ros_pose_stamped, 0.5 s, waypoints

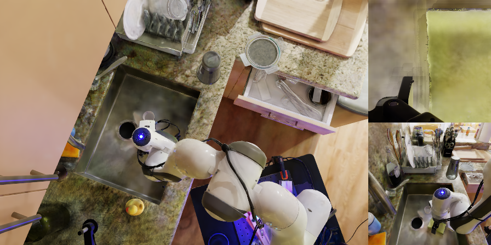R 429 411 17, 0 -1 -100, -49 87 -1, 89. Camera 274 299 1387, 16 -4 -99, -28 -96 0
pose: {position: {x: 0.4287, y: 0.4108, z: 0.0168}, orientation: {x: 0.254, y: -0.967, z: 0.003, w: 0.002}}
gripper: {position: 0.0888}

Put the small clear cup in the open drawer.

pose: {position: {x: 0.4306, y: 0.4122, z: 0.0440}, orientation: {x: 0.253, y: -0.967, z: -0.001, w: 0.001}}
gripper: {position: 0.0885}
